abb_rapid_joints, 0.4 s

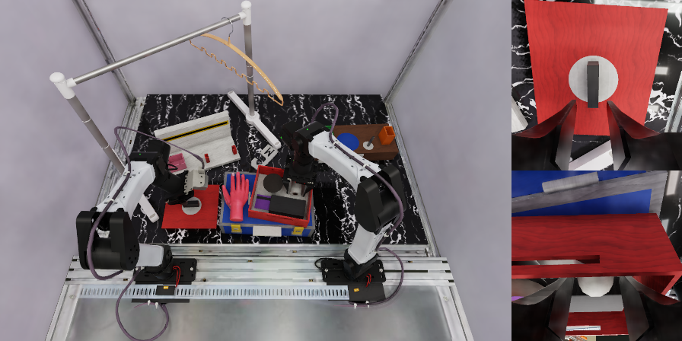R joints 31 102 85 -74 -1 43, 238 -123 114, -3 -2 -100, -20 -98 2, 49. L joints -2 78 54 -63 29 85, 221 250 87, 3 -49 -87, -100 -5 0, 31. Camera -171 12 947, 50 0 -86, 0 -100 0
T_ROB_R: MoveAbsJ [31.5,102.4,84.9,-74.1,-1.0,43.1], vmax, fine, tool0;
T_ROB_R: g_MoveTo 48.9;
T_ROB_L: MoveAbsJ [-1.7,78.4,53.7,-63.1,29.1,84.9], vmax, fine, tool0;
T_ROB_L: g_MoveTo 31.5;

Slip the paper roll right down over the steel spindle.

T_ROB_R: MoveAbsJ [31.4,101.2,82.9,-71.6,-0.9,43.6], vmax, fine, tool0;
T_ROB_R: g_MoveTo 49.0;
